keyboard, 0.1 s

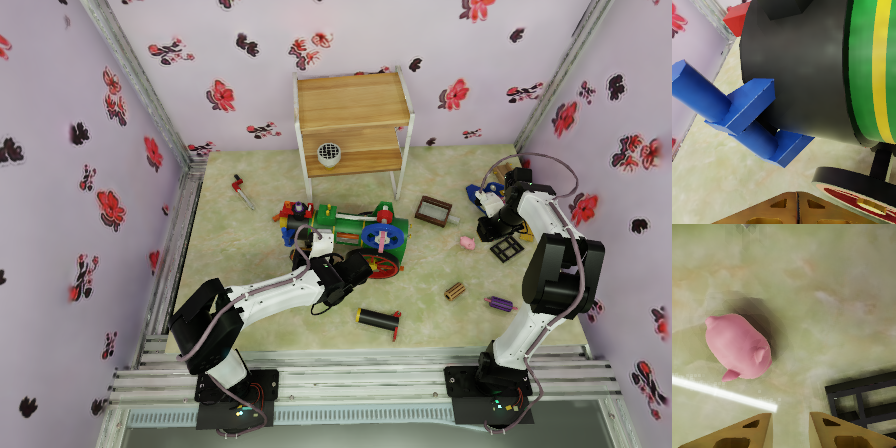R 408 886 504, -5 98 17, 95 0 32, 14. L -107 809 418, -47 42 78, 84 49 24, 0. Camera 961, -2 85 53, 100 2 0

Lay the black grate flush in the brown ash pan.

R> d3 s1 e4 x1
